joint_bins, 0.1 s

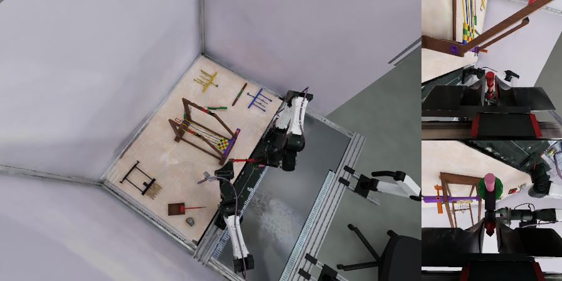R joints 110 75 67 -63 34 -104, 22 -6 225, 41 45 -79, -52 83 20, 25. L joints -45 24 15 -2 11 -96, 141 74 213, 56 -81 -19, 22 -8 97, 20. Camera 128 300 1298, 15 -24 -96, -84 -54 1

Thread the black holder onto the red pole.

128 128 128 128 128 128 0 123 127 128 127 123 127 0
